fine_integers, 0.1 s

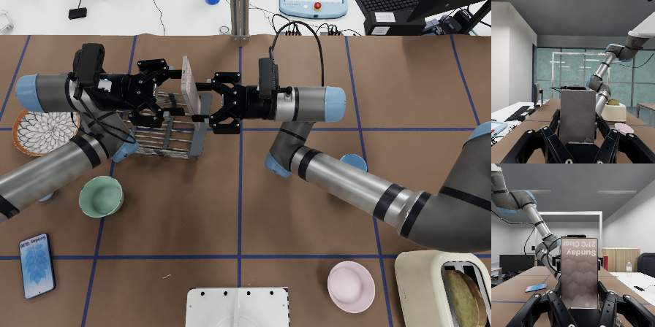R 518 87 286, 2 100 0, 100 -2 0, 77. L 517 97 323, -1 -100 0, -100 1 0, 88. Camera 188 -17 791, 35 -1 -94, -1 -100 1
51772,8682,28609,-12210,-12002,-12213,7722,51733,9748,32282,12021,-12171,12013,8760

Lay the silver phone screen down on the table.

51773,8681,28609,-12192,-12010,-12214,6713,51712,8641,32282,12007,-12164,12017,8760
